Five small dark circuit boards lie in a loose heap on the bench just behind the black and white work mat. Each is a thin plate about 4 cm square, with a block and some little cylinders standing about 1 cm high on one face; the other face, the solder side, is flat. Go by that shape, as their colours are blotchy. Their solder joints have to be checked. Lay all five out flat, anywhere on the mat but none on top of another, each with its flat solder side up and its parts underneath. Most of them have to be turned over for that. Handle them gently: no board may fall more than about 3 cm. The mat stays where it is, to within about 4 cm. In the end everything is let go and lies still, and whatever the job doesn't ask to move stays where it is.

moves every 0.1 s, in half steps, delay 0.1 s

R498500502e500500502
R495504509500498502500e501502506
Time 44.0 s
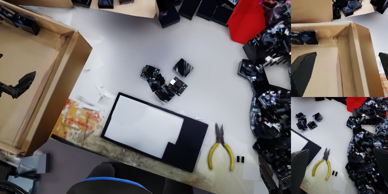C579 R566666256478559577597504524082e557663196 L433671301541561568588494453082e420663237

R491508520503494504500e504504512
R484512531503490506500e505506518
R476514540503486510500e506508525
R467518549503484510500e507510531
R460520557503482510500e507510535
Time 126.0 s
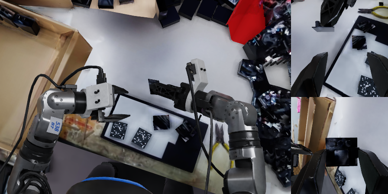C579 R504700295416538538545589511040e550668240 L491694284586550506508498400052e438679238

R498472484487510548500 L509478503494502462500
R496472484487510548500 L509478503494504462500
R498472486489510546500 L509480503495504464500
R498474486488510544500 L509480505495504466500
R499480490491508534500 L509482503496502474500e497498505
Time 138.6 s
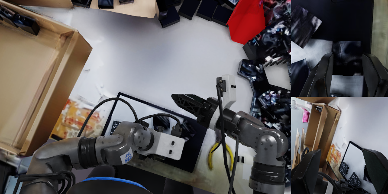C579 R517688287421535550549586515054e556669225 L514718257549586483471497404035e452677251

R511500506 L498502510
R511500506 L498502510
R509498505 L498502510
R505498503 L496502511
L498502510
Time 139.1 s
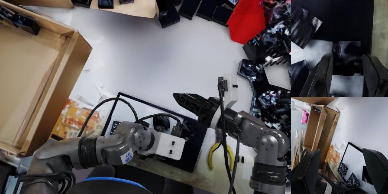C579 R518688288422536551549586515054e557669225 L515718257549586483471498404035e453677251

L498502510
L496502511
L498502510
L498502510
L496502511
L498502510
L498502510
L498502510
L498502510
L498502510
L498502510
L496502511
L498502510
L497502509
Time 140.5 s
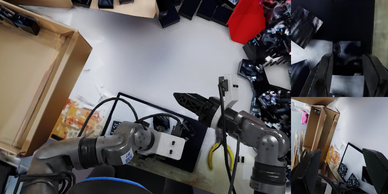C579 R519688288422536552550585515054e557669225 L515718258549586484472498404035e453677251

L497502509
L497502509
L497502507
L497502507500498500514
L497502509500498500513
L499500506502498500508
L501496504
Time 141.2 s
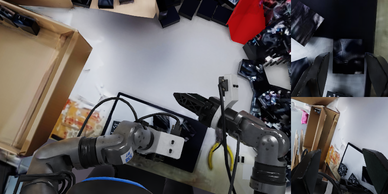C579 R519688288422536552550585515054e557669225 L514718258548586484472498404046e453677251

L501496504
L503496504
L495478505502496498500
L487458506501492496500
L471432508503482491500
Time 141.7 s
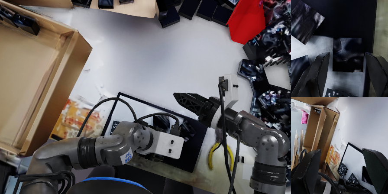C579 R519688288422536552550585515054e557669225 L513717258548587485474498403047e451676251

L457420512502474488500
L447416512504470485500
L443416511504468485500
L453428509502474488500
L463440508502478490500
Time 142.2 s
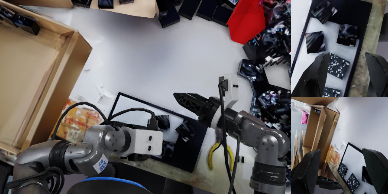C579 R519688288422536552550585515054e557669225 L504703260555583496491501400047e444675250

L479466505501486494500
L490484503502492498500
L497496505
L499498506
hold
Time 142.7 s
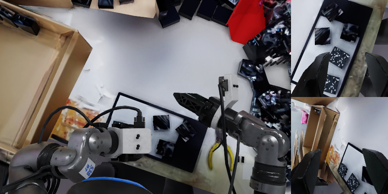C579 R519688288422536552550585515054e557669225 L499696261559581502500502400047e441674249

hold
hold
hold
hold
hold
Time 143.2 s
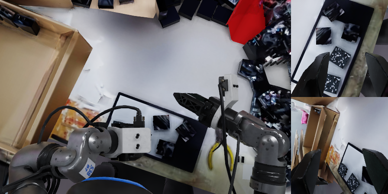C579 R519688288422536552550585515054e557669225 L499695261559581502501502400047e441674249

hold
hold
hold
hold
hold
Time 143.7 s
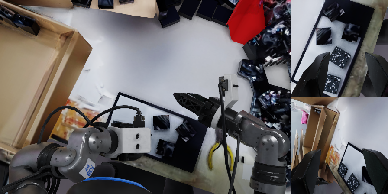C579 R519688288422536552550585515054e557669225 L499695261559581503501503400047e441674249

hold
hold
hold
hold
hold
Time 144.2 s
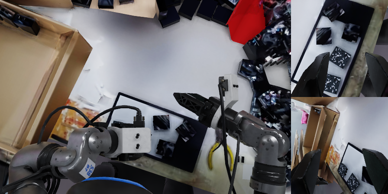C579 R519688288422536552550585515054e557669225 L499695261559581503501503400047e441674249

done
